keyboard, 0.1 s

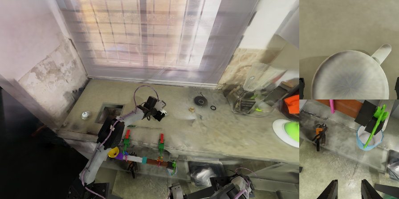R 141 941 72, -14 73 67, 97 -5 26, 23. L 76 827 564, 54 72 43, 63 0 -78, 89. Camera 875, 0 77 64, 100 0 0

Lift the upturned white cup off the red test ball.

R> r1
